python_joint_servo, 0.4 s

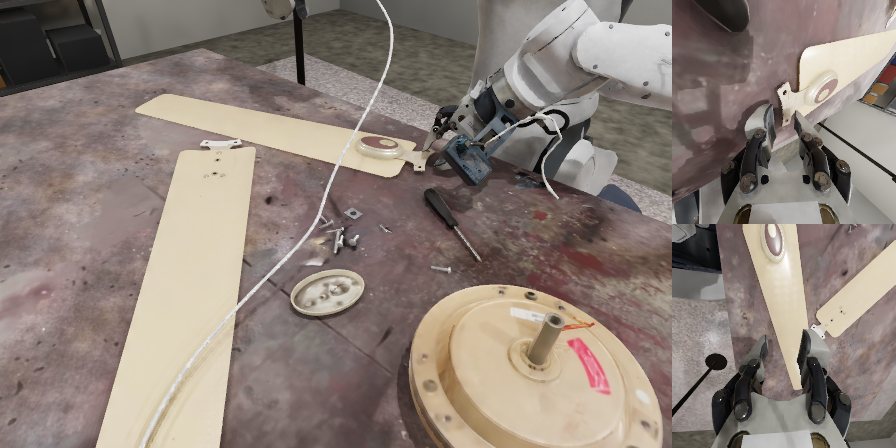R joints -105 63 83 -115 -34 -44 -20, 349 -253 201, 7 41 -91, 98 16 15, 41. L joints 86 -57 -46 -124 -6 57 -31, 281 12 23, 23 -59 -78, 30 -72 63, 25. Camera 806 355 384, -51 -57 -65, -74 67 0
right.servo_j([-1.830, 1.098, 1.456, -2.011, -0.592, -0.760, -0.352])
right.gripper.move(0.041)
left.servo_j([1.500, -1.000, -0.808, -2.163, -0.098, 0.987, -0.540])
left.gripper.move(0.025)

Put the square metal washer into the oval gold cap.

right.gripper.move(0.042)
left.servo_j([1.004, -0.811, -0.408, -2.173, -0.695, 0.997, -0.143])
left.gripper.move(0.026)
